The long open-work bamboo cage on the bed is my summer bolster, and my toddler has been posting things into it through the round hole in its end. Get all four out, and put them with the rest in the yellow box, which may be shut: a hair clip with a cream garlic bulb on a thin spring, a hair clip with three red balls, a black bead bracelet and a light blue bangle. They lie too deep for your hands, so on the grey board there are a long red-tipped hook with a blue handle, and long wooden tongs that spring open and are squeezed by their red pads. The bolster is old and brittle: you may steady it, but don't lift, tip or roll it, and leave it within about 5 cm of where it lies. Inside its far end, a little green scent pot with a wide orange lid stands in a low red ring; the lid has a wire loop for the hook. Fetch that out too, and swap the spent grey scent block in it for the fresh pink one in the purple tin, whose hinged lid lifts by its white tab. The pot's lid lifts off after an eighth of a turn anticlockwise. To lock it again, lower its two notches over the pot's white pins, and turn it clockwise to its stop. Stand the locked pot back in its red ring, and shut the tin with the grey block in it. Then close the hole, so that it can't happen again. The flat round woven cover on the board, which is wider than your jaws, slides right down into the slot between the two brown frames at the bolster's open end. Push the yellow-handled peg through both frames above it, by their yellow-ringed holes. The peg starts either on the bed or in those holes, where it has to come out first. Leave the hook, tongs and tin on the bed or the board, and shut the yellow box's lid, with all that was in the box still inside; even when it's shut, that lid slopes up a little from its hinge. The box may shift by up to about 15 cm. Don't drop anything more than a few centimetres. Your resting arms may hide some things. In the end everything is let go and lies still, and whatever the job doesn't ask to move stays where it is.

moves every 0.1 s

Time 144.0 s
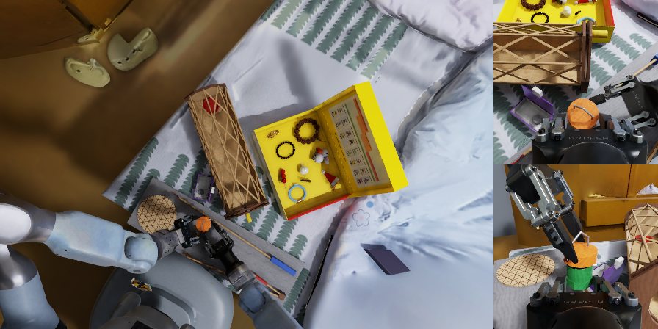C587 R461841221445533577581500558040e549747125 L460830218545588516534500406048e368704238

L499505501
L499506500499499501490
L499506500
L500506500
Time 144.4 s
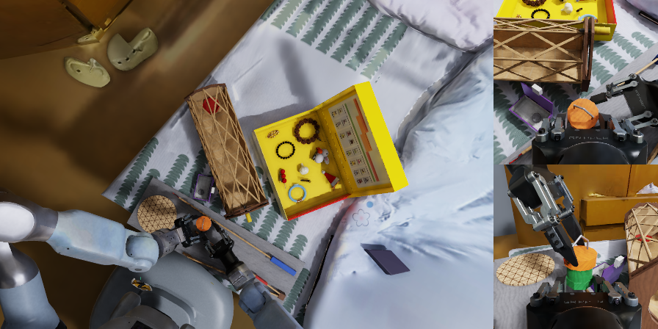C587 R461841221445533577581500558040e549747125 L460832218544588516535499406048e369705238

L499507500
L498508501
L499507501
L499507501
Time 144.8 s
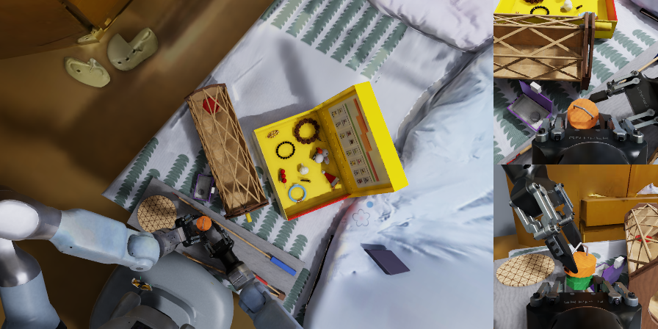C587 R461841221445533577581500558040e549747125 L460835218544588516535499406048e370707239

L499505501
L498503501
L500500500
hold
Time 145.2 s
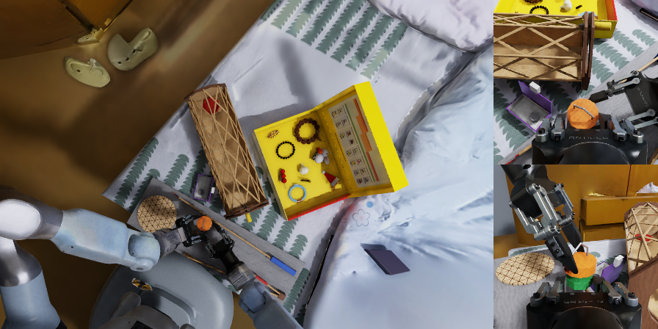C587 R461841221445534577581500558040e549747125 L460835218544588516535499406048e370707239

hold
hold
hold
L500500500500506500490
L500501500500511500490
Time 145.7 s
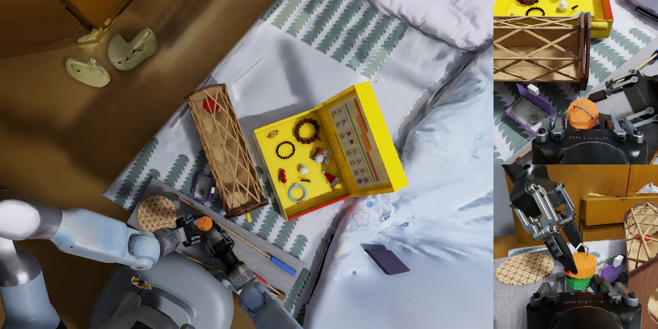C587 R461841221446533577582500558040e549747125 L461835218545588514530500405048e370707239

L499501501499514500490
L498501500499516500490
L498501501499517501490
L498501501500517501490
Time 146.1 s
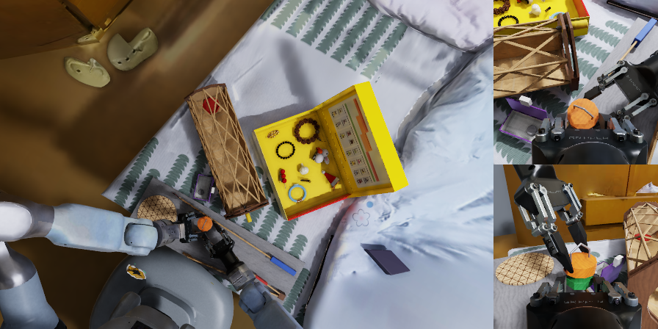C587 R461841221446534577582500558040e549747125 L461835218547588502506499400048e366704238

L498501501500517501490e491500499
L498501500499516501490e492502500
L499501500499516500490
L499501501499517500490
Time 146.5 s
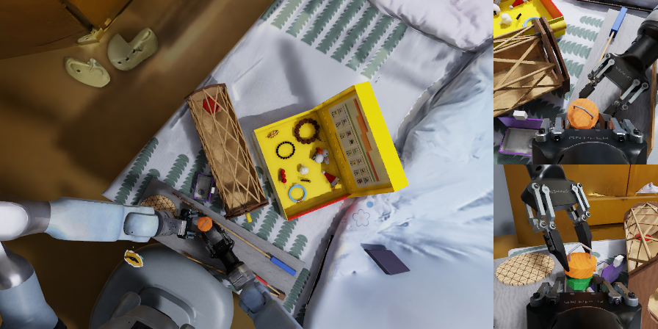C587 R461841221445533577582500558040e549747125 L460835218546588490481499402048e365704237

L498501501499517501490
L498502501500517501490
L498502501500512501490
L498502501500507501490
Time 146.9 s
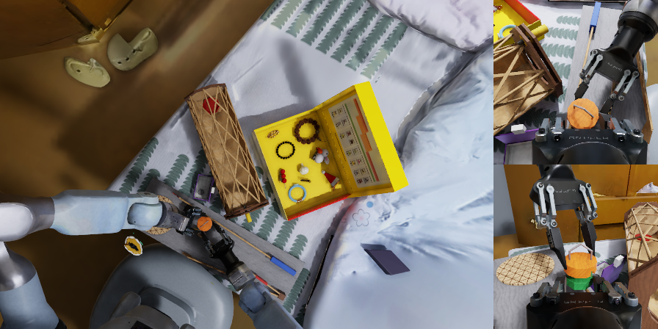C587 R461841221445533577582500558040e549747125 L460835219542588480461498408048e367703237

L499501500500505501490e500503501
L498501500500505500490e500503501
L499502500500505500490
L500500500500500500490
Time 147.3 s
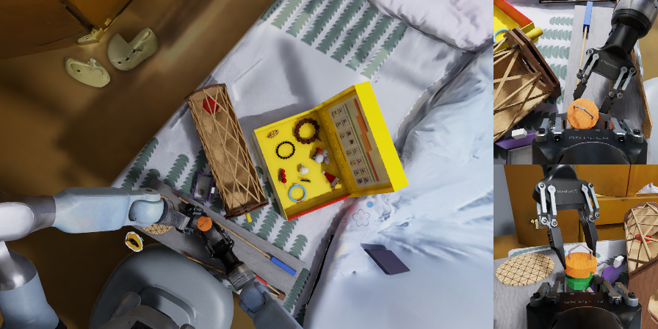C587 R461841221445533577582500558040e549747125 L460835219541588478456498410049e368703237

L500500500500500500490
L499499500
hold
hold
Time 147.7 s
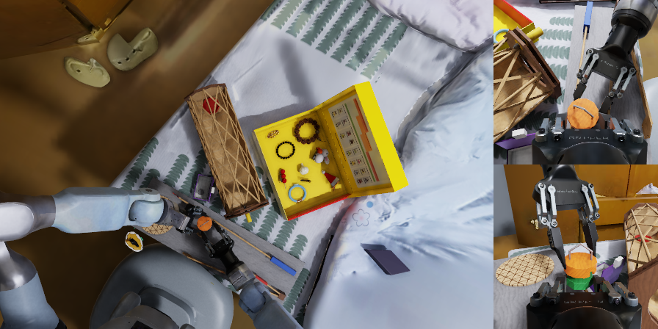C587 R461841221445533577582500558040e549747125 L460835219541588478456499410048e368703237

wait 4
R500501499500500500514
hold
R505498493500500500519
R513498488499501500511
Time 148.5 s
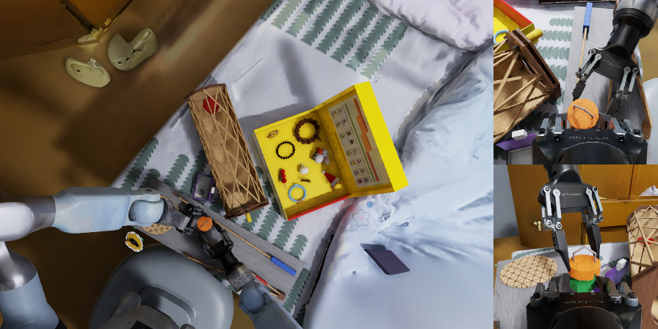C587 R461839220444532576581500559056e550746122 L460835219542588478456498410048e367703237

R523496480499501499506 L493501501500498500490
R529498475498501498500 L488501503500496500490
R533499473497501498500 L485500503500496500490
R525501481497501498500 L490499502
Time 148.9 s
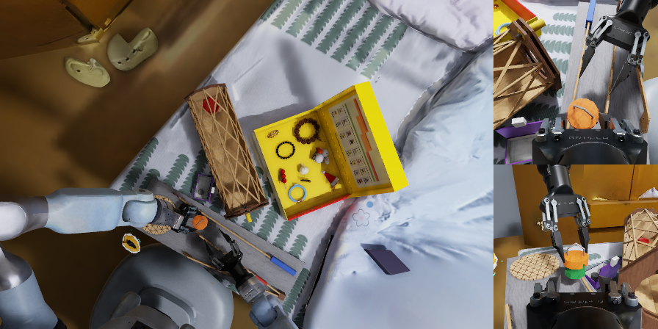C587 R469835211443533575580500561059e552740110 L456835220542588480459498409048e363703237

R528504484497500497500 L490499502500497500490
R534506483496498496500 L488499502501495499490
R544509482495498494500e498491462 L485499502500495499490
R532508490496500496500e498497473 L490499500
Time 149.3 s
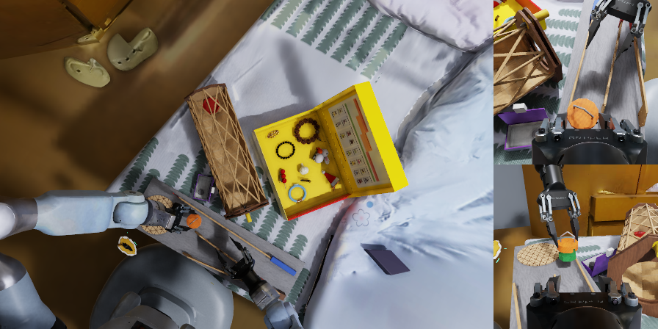C587 R478835204440538571576499565059e552736099 L451835221544588483465499406048e357703236

R532507491496500496500 L491499502500497500490
R535508486495497496500 L489499502500496500490
R546509486495498495500 L486500502500496500490e478505496
R536509490496500496500 L490499501e482505498
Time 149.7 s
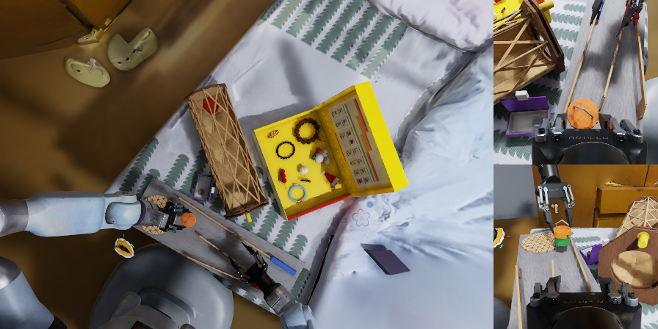C587 R488835199437543565571498570059e551733091 L446836222544588485469499405048e351704234

R535508490496500496500 L492499501500497499490
R537508485495498495500 L489499502500496499490
R545508484494498494500 L486500503500495500490
R535507489496499496500 L490499502500497500490
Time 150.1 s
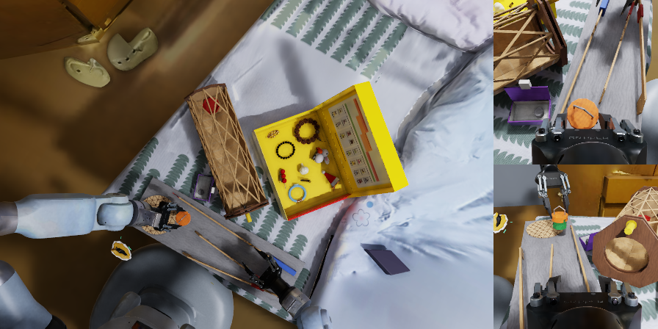C587 R499835194436549559566498575059e550731087 L442836223545588487474500403048e345705233

R535507489496499496500 L491499501500497499490
R538508484495498496500 L488499502501496499490
R545507484495498495500 L486499502500496500490
R534507489496500496500 L491499501500497500490
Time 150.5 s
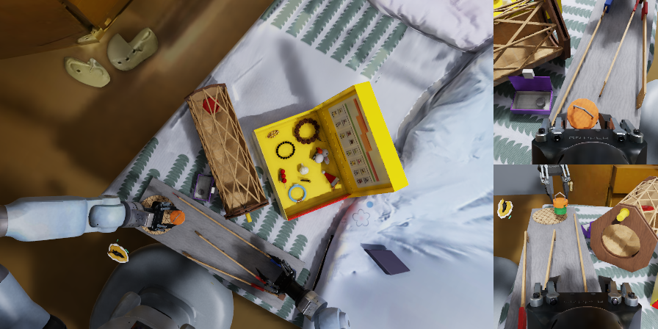C587 R511836189435555552561498579059e549730085 L437836224546588490479500402048e339705231

R532507490496500496500 L492499502500497500490e485505495
R531507486496499497500 L490499502500497499490
R533506488496499497500 L491498502500497499490
R528506490496500497500 L493499501
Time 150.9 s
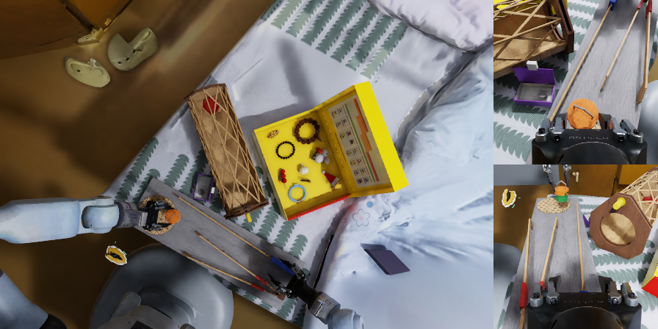C587 R519836184434559547557499582059e549730085 L433836225547588492483500402048e334707229

R523505493497501497500 L495499501500498500490
R517506494498501498500 L497499501
R515506494 L498499500
R514506494497501499500 L498499501500499499490
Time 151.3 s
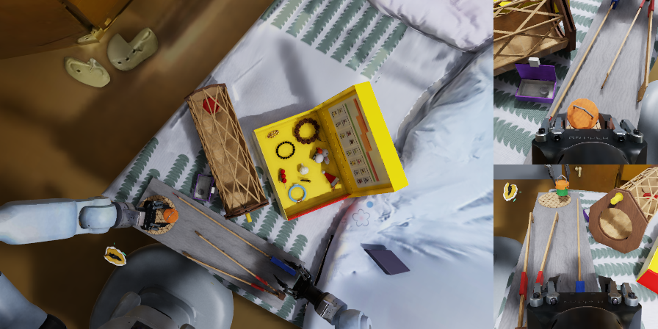C587 R524837182435562544555498583059e549729086 L432836225547588493484500401048e332707228

R514506493497502499500 L497499500
R513505495498502499500e500503498 L498499500
R514505494498502499500 L499498500501499500490
R514505494 L498498500
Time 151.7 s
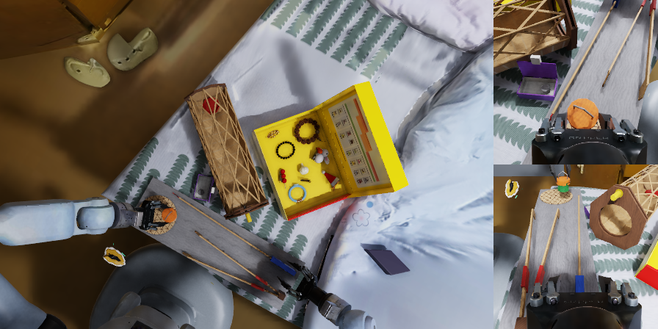C587 R527837181435563543554499584059e549729086 L430836225547588494486501401048e331707227

R511506495498502499500
R508505497
R506505497
R506505498
R506505498
R505505498
R505505497
R505505497
R505505498
R505504498
R505504498
R505505498
R505505498
R505504498
R505504498
R505505498
R505505498
R505504498
R505504498
R505505498
R505505498
R505504498
R505504498
R505505498
R505505498
R505504498
R502514500498503500494
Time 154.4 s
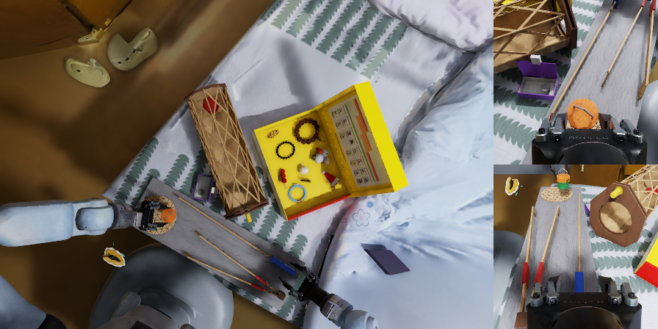C587 R528837181436564542554498584059e549730087 L430836225547588494486501401048e330707227

R499524502498503500494
R496534502498503500486
R497538502498503500489
R499529500498503500493
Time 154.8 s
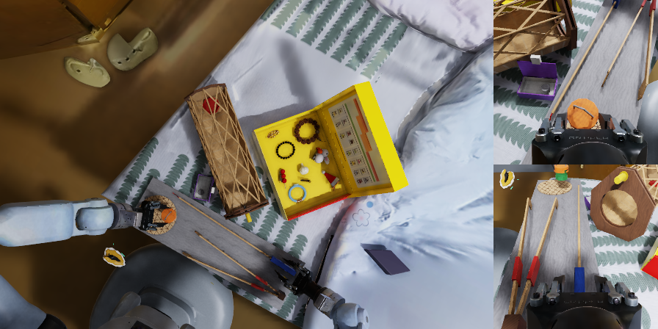C587 R524848183435564542554499584046e551732095 L430836225547588494486501401048e330707227

R501523500498503500500
R502522501498503500500
R501521500e501513506
R503519499e501513501
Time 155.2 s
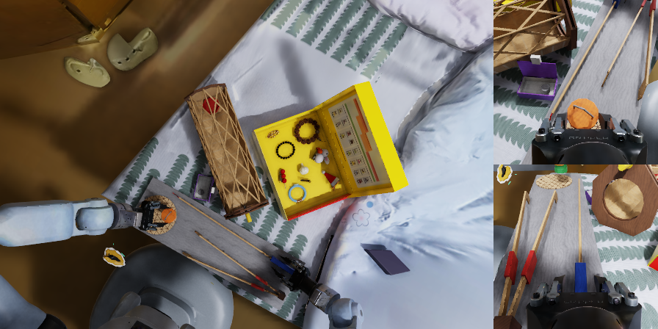C587 R522854185435563542554500584045e552735099 L430836225547588494486501401048e330707227

R505513499499503500460
R506509497499502499460
R507505498499502499465
R507505498499503499483
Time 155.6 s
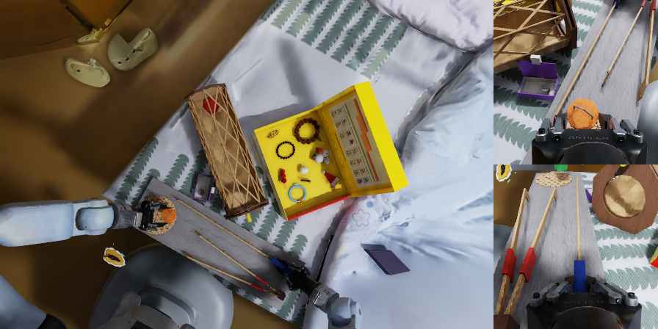C587 R522855185435563542554499584018e552736099 L430836225547588494486501401048e330707227

R507505498499503499483
R507505497499503500483
R506498497
R506492497
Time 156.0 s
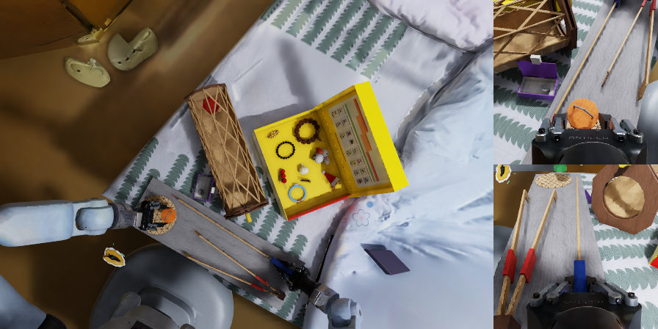C587 R522855184435563543555500584018e552736098 L430836225547588494486501401048e330707227

R506488498
R506488498
R506495498
R506501498
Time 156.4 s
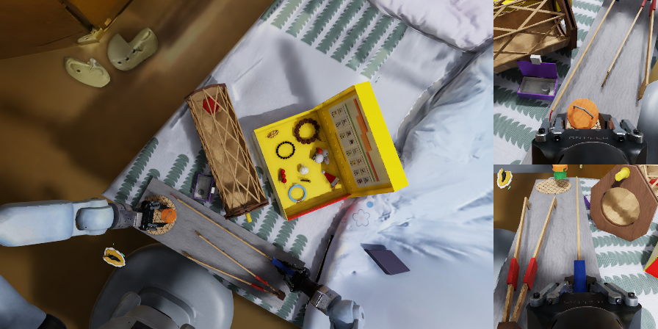C587 R522849185435563543555499584018e551734095 L430836225547588494486501401048e330707227

R505504497
R505504497
R506504497
R506505497
R506505497
R506505497
R506505497
R506505497
R505503498
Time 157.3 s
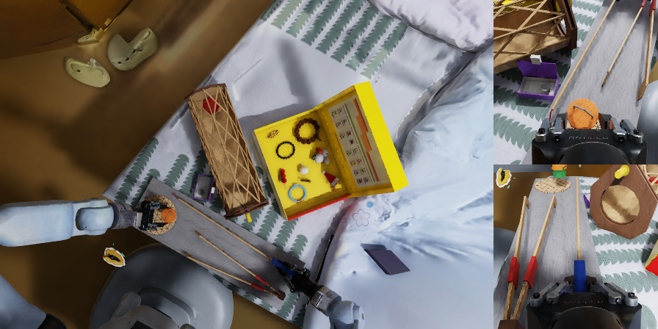C587 R523850184436564543556500583018e551734094 L430836225547588494486501401048e330707227

R503502499
R502501500
R502501500
hold
hold
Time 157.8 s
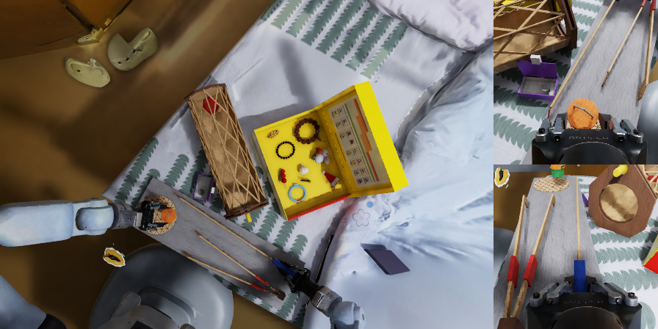C587 R524850184436564543556500583018e551734094 L430836225547588494486501401048e330707227

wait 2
R504493495499500499490
R509485490498501498490
R511476485499503498490 L502502503
R509472482500503498490 L504504505
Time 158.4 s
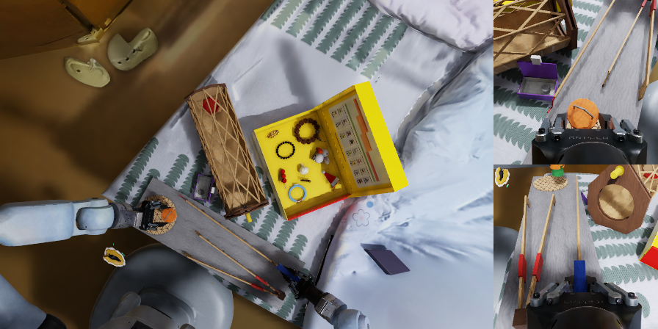C587 R528844179439567543559501581018e549732084 L431836226547588494486501401048e331707227

R508470479500503498490 L504506506
R505477488500502499490 L503505504
R504477488500503499490 L503504505
R506474482500504498490 L504505506
